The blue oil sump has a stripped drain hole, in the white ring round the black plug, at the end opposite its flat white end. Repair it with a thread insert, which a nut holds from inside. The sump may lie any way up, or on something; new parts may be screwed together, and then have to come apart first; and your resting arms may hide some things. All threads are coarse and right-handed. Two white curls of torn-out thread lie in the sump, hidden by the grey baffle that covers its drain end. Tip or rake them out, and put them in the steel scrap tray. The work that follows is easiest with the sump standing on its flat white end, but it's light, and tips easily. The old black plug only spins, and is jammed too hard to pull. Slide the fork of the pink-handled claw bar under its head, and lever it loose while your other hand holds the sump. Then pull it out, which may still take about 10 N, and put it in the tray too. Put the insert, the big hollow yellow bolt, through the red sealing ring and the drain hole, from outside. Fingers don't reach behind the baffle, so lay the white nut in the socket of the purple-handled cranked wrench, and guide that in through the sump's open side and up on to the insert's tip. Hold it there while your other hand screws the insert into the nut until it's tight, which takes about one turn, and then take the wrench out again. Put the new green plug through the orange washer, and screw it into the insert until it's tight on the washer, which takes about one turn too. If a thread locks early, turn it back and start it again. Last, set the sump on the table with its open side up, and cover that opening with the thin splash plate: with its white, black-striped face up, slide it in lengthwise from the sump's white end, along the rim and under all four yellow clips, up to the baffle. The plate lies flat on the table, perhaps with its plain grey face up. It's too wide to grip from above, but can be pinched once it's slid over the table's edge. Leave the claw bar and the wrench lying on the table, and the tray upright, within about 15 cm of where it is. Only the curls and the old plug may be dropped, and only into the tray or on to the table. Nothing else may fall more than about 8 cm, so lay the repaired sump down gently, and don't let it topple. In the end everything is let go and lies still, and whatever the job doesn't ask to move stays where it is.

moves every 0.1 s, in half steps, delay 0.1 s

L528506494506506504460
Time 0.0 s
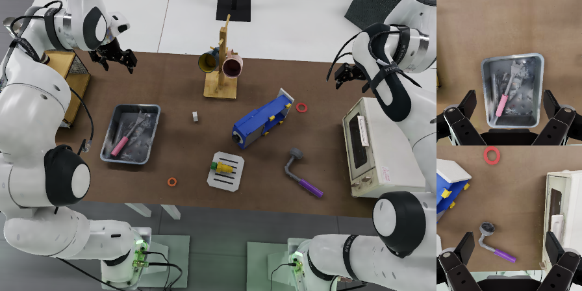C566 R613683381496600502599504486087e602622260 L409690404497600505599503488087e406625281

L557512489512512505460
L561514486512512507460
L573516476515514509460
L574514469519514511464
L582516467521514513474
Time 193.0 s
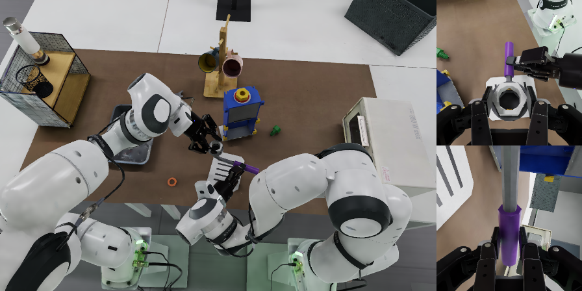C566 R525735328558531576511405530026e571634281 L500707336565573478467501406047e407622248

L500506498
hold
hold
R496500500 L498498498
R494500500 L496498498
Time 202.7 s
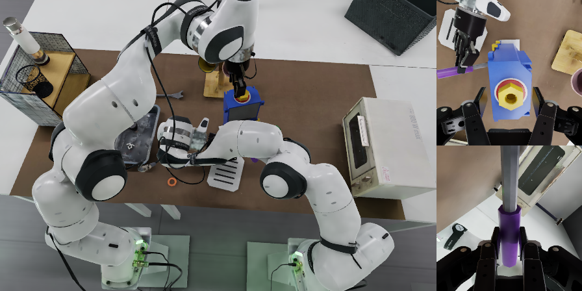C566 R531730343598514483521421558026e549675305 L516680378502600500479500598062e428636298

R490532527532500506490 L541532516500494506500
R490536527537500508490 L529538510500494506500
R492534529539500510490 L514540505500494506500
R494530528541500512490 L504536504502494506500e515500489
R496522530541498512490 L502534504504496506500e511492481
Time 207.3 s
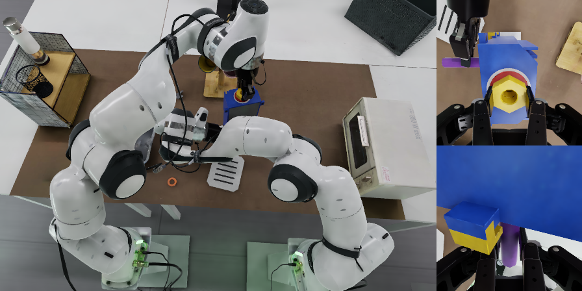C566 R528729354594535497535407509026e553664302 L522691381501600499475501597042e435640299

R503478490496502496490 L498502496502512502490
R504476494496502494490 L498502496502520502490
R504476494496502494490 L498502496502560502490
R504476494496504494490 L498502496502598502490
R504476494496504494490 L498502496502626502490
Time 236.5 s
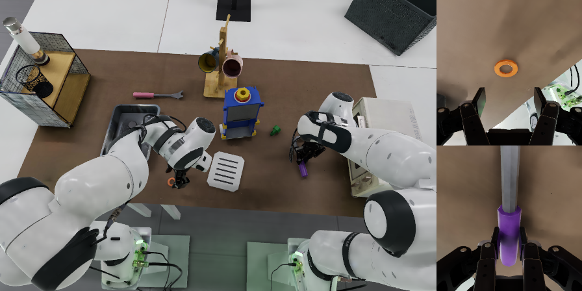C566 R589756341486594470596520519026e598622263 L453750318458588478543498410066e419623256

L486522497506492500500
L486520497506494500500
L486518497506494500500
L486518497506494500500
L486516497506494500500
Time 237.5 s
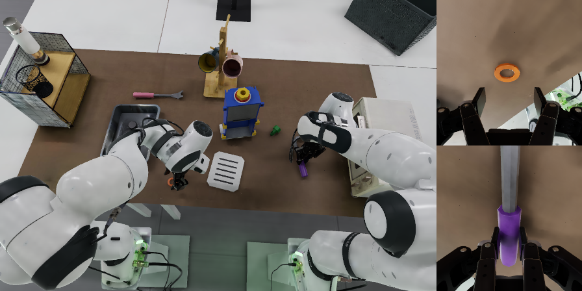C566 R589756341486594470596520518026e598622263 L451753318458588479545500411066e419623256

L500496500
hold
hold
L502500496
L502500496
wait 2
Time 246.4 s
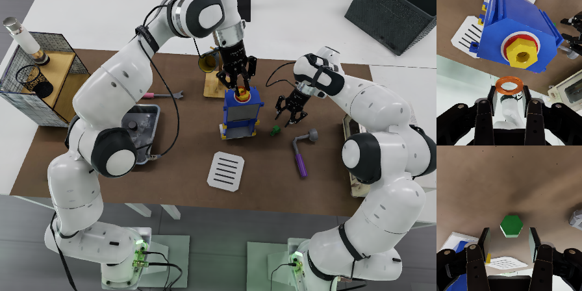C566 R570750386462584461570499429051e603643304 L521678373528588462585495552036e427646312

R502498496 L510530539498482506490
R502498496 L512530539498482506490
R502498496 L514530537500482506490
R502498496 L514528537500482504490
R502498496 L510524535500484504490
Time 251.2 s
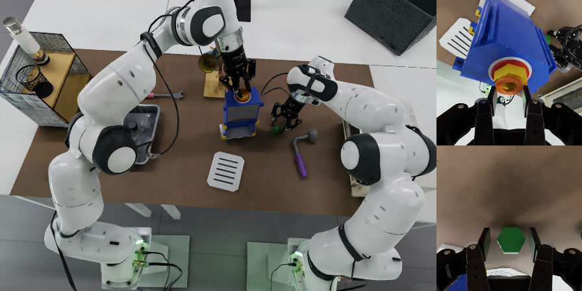C566 R567758382463585462571499429051e602643303 L523687378531588464579497561036e426647313

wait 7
R500498500500500500460 L502498502500500500514
R500498500500500500460 L502500502500500500512
R500498500500500500460 L502500500498500500512
R500498500500500500463 L502502500498500502507
R500500500500500500465
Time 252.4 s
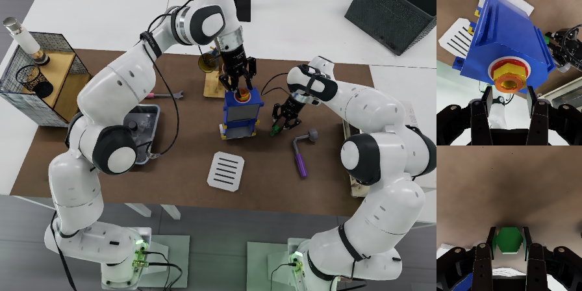C566 R567758382463585462571499429035e602643303 L523686379532588464579496561048e427647313

R500500500500500500465
R500498500500500500465 L498504498
L496502500
L494500500
L494500502
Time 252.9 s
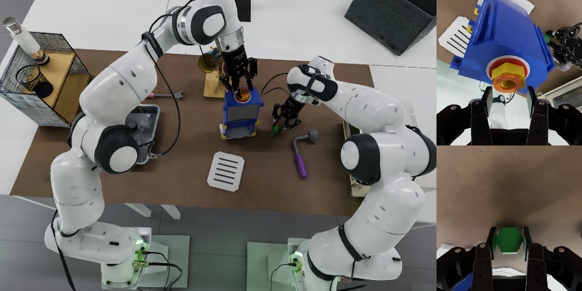C566 R567758382463585462571499429035e602642303 L524686378531587463579497561048e427648314

hold
R500466500 L500468498502500500500
R500432500 L502434496504500500500
R502388504504494504490 L523414475520504503500
R506356504508488508490 L541410457534506504500
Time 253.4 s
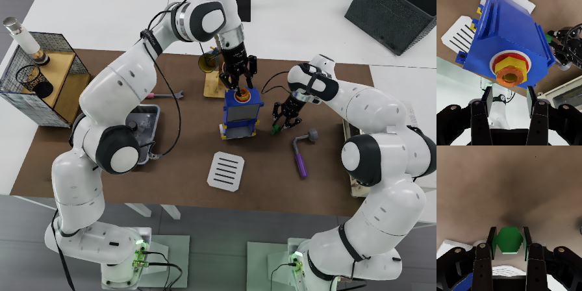C566 R567753383463585464571501429035e602640300 L523680378531588465580497561048e429647312

R508354506511484511490 L549428445540506506500
R508366504511482513490 L547444441540506506500
R508384504511480513490 L537460446540504506500
R506422500507484510490 L518482463530502506500
R500426502509482511490 L508498465533502508500
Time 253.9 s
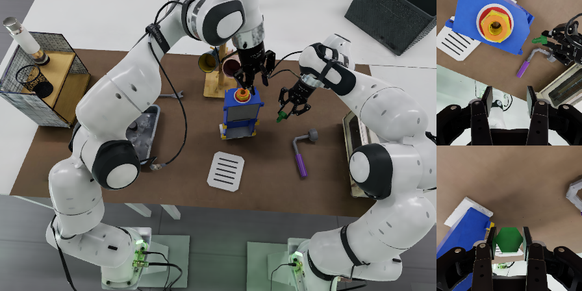C566 R568729385461587469577513437035e602634292 L534667368528595484582485555048e431641303

R494422500513478513490 L506506466535504508500
R492416502515476515490 L506510462537504508500
R486406499519472517490 L497520452545506511500
R480400497525468519490 L489528447553508515500
R484426495517474515490 L479530457543506513500
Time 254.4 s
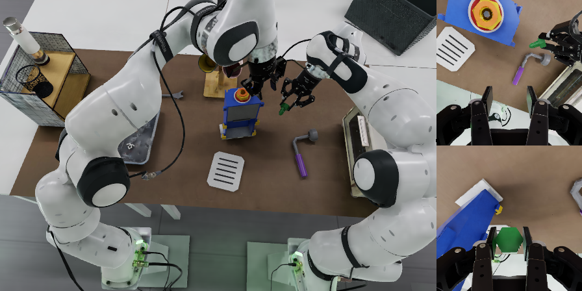C566 R565715386457587475583527451035e602631287 L538665362525597503584477549048e429633291

R479432491521472515490 L465542456545508515500
R473436490523468515490 L458552460547508517500
R467434490527464516490 L452568463553508521500
R463432488531462518490 L445578457557510523500
R461434486535462516490 L437588458560508524500
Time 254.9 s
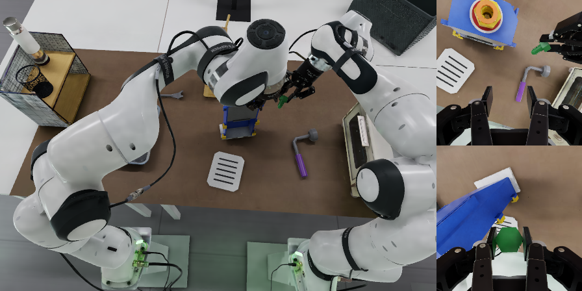C566 R559701386452586481587542474035e600628280 L538670355517594528589473537048e424626274

R461440486537464516490 L432594462560506524500
R461446488539464514490 L424602469558504527500
R461452490541466512490 L420608473558504527500
R476470493529476508490 L433586482541502520500
R476474495528476506490 L433588488539502518500
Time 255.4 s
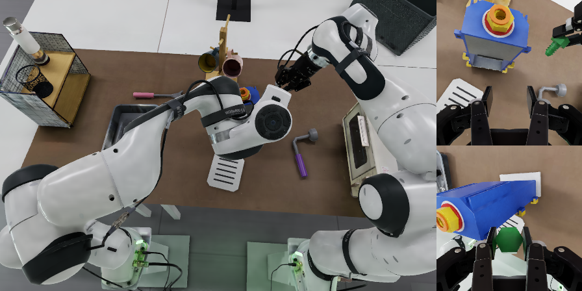C566 R551690384448585490585553505035e598625272 L531684349506582557594476524048e420623259

R474476496531476508490 L432590498539502518500
R474480500526478506490 L438582504535502516500
R474480498526480506490 L440594506533502518500
R472478498526478504490 L439598512531502518500
R470478498528478504490 L439604516533502520500
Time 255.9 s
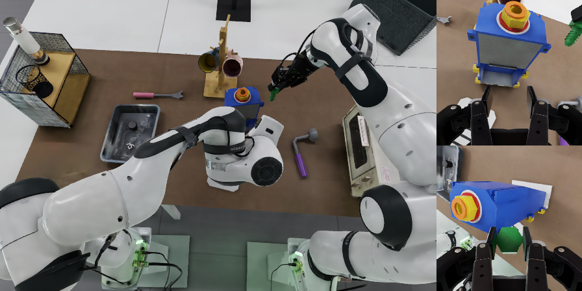C566 R547685383445583496580554526035e597623266 L525695349499568573597482518048e420623254

R468478498528478504490 L441612520531502520500
R468478498528478504490 L445616521527502518500
R468478500530478504490 L445620523525500519500
R476484499524484503490 L453602517517498515500
R476486499524484503490 L455604517515498517500
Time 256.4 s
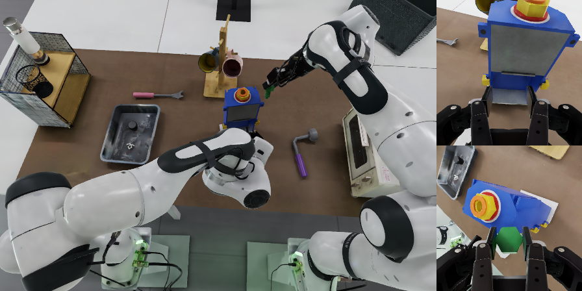C566 R541681383442582502574550545035e595622262 L518710354493551586598488514048e422624260

R474486500524482503490 L455606517517498517500
R470484502526480502490 L453614519519498521500
R476486501522484501490 L459606511513500515500
R472484502524482501490 L463606520507500514500e522530601
R468482502530480500490 L464600532507500514500
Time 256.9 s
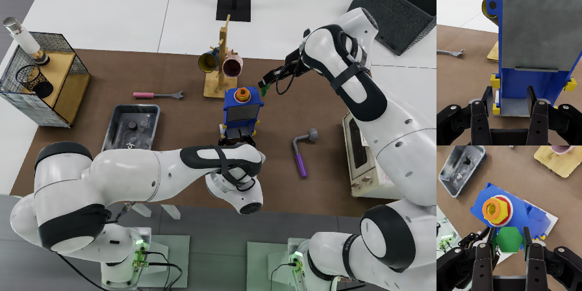C566 R537678382441580507567544559035e594622258 L513723360489538592599495514048e426627277

R468482502528480500490 L464586534507500514500
R462480500534478500490 L471568518503500510500
R456478501540474500490 L478550501498500508500
R452476501544470499490 L486528493
R448476499546468499490 L487516489
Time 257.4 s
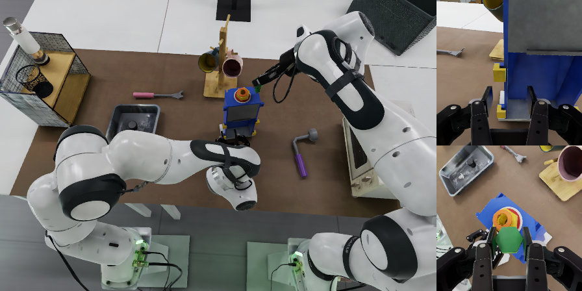C566 R529673382439578515557530577035e593621254 L510732366486534593599498515048e429631288

R450476499546468499490 L487512487
R454480499544472499490 L483516487
R464484500534478500490 L481516489
R474500502526484500490 L481514491
R482510503518488499490 L486510493
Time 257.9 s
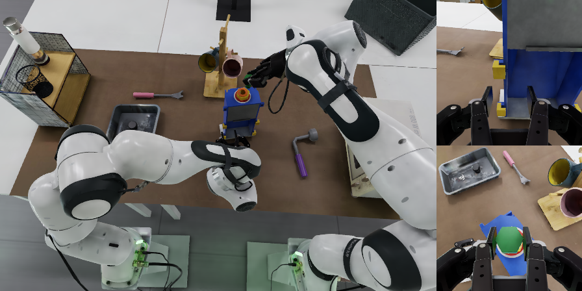C566 R522670382436573523543510590035e593621250 L510734365486534593599499515048e429632289

R484516505514490499490 L492504494
R484518505512492499490 L496498498
R484516503512492501490 L498496500
R484516503512492501490 L498494500
R484514503510494499490 L498494500
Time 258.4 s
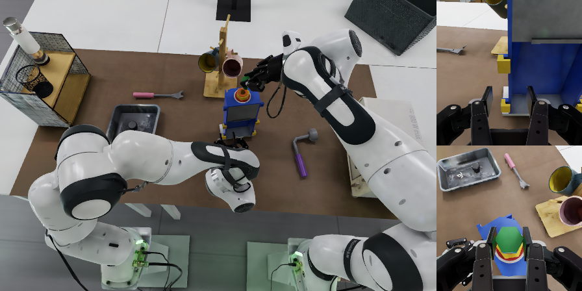C566 R520673382434571525539503592035e593621249 L509735364486534593599500515048e429632289

R488508503508496500490 L498494500
R488502503506496500490 L498496500
R490498503
R492496504
R492496504
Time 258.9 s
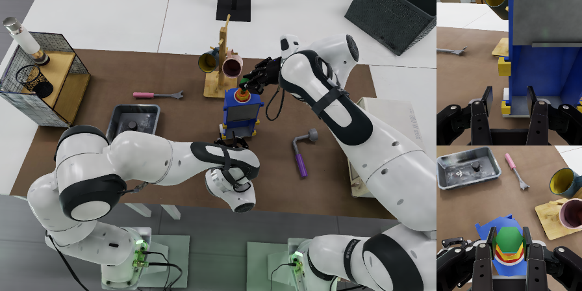C566 R520675382434571525537501593035e592621249 L509734364486534593599500515048e429631288

R492496504
R492498504
R494498502
R496500502
R498500504
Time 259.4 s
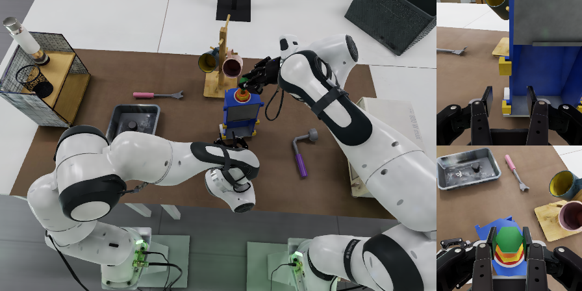C566 R519674382434571526536500593035e592621249 L509734364486534593599500515048e429631288

hold
hold
hold
hold
hold
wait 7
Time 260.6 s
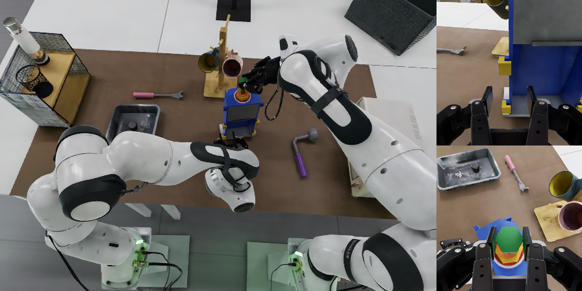C566 R519674382434571526537500593035e592621249 L509734364486534593599500515048e429631288

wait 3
R502504496498500500490
R502508494494500502490
R502514494494500502490
R504518492494500502490
R504522492
R505524490
R505520490
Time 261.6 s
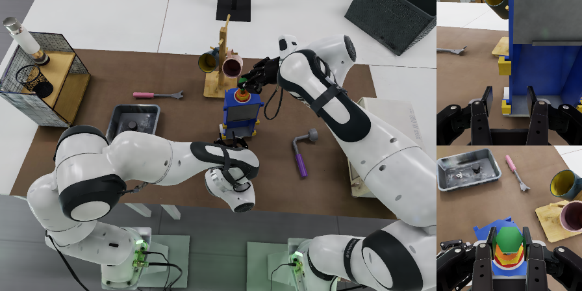C566 R518676383433570525537502593035e593621250 L509734364486534593599500515048e429631288

R506518492
R506516496
R504514494498490500490
R502512492498482500490
R501512490498492500490
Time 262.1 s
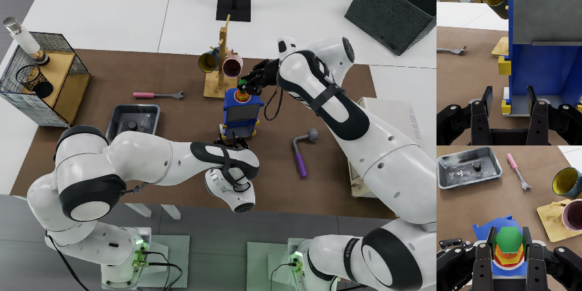C566 R518678383433570523534502594035e593621251 L509734364486534593599500515048e429631288

R501512488496506500490
R503512488496520500490
R505512486496530500490
R507514484498516500490
R509516479498498498490
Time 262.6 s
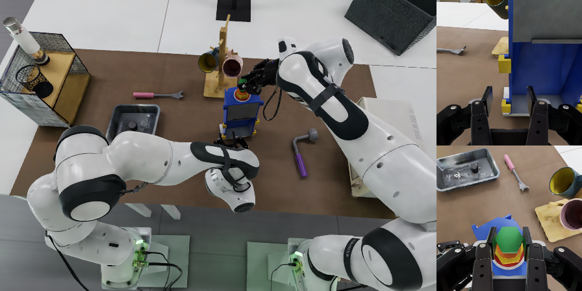C566 R518678384434570527540502592035e593621251 L509734364486534593599500515048e429631288

R509518483498482498490
R507518488496472498490
R504520492496486500490
R500520496494504500490
R498522492494518500490
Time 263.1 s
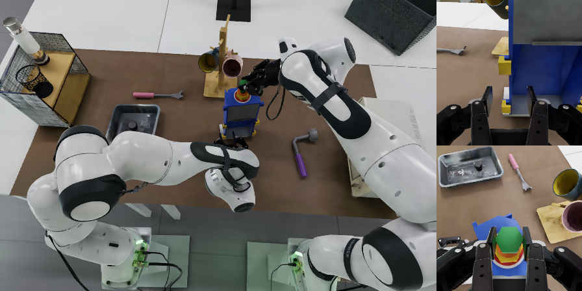C566 R519678383432570523533501594035e593621251 L509734364486534593599500515048e429631288

R495524488494528498490
R497524484496520498490
R501526478496506496490
R504528474496496496490
R505528478494490498490
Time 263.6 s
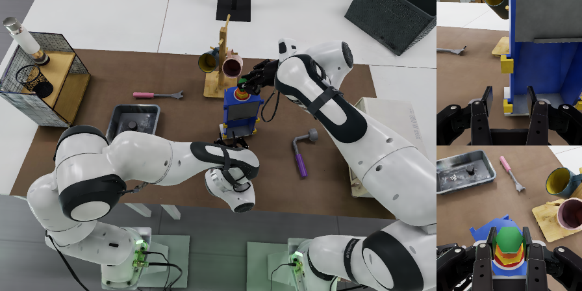C566 R519678384434569529541501591035e593621250 L509734364486534593599500515048e429631288

R505528478494490498490
R503526478494490498490
R503526478494492498490
R503526478492494498490
R503526478492494498490
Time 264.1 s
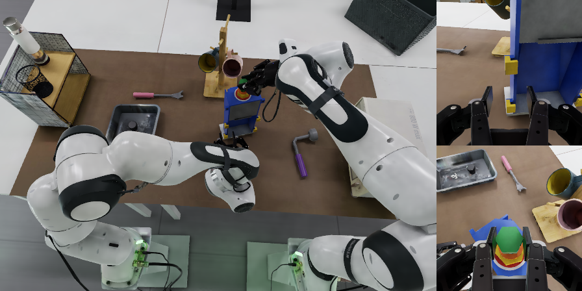C566 R519678384433569528539500592035e593621250 L509734364486534593599500515048e429631288

R503526478492494498490
R503526480492494498490
R501526480492496496490
R501526482494496496490
R501526482494496496490
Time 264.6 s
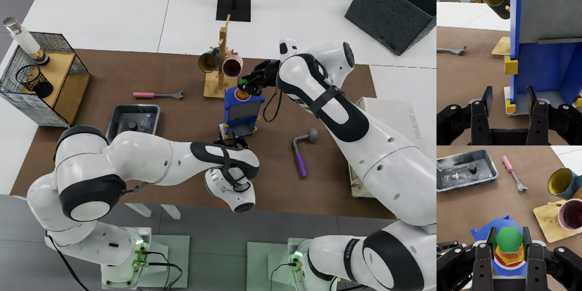C566 R519678384433569527538501592035e593621250 L509734364486534593599500515048e429632288

R501520486494496496490 L505504514500490500482
R503514488494498496490 L510508527500482498482
R504510492494498496490 L509514542500480498484
R504506494494498496490 L509526546498482500494
R504504496494498496490 L505536544496486500500
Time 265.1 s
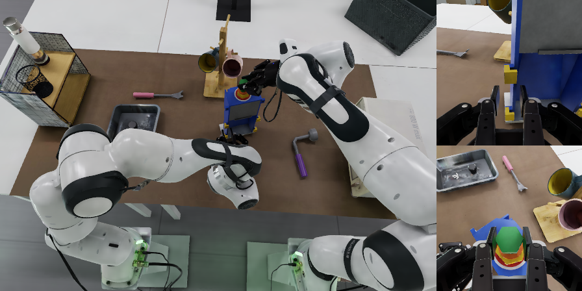C566 R519678384433569527538501592035e593621250 L509733368481533592598499520029e430633291

R504504496494498496490 L506534532498490502500
R504502496494500496490 L506528528500494502500
R504500498494500496490 L507522524
R504498498496500496490 L507518524
R506496498496500496490 L507516524
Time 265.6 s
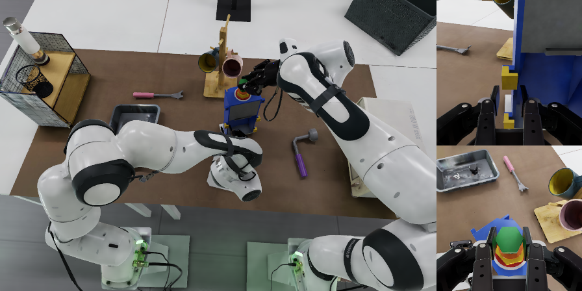C566 R519678384432569526538502593035e593621251 L508736373478535591597499524029e431636296

R506494500496500496490 L507516524
R506492500496502496490 L506518526
R506492500496502496490 L507518522
R506492500496502496490 L507516516
R506494500496502496490 L509514511
